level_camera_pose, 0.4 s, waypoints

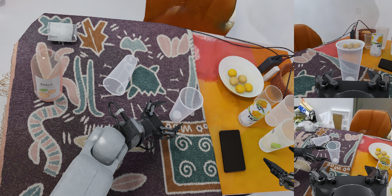R 497 590 215, -32 59 74, 92 -1 40, 89. L 295 775 386, 75 31 58, 61 0 -79, 86. Camera 865, 23 85 47, 97 -26 0
R624648304468559574592499540089 L574694347575531558561500421086

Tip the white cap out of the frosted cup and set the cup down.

L584698355575531558561500421083
